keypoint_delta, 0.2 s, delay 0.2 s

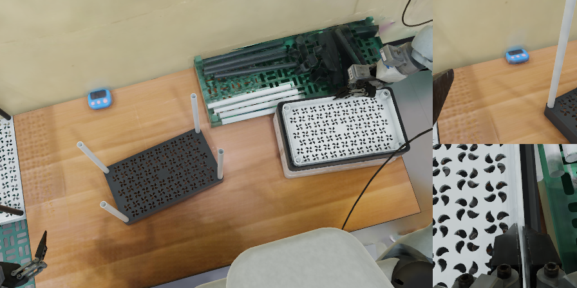R 339 1101 493, -57 82 -9, -16 0 99, 4. L -415 918 107, 12 25 96, 99 -1 -12, 101. Camera 1208, 0 95 31, 100 0 0

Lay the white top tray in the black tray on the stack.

R501508500499500505501500496
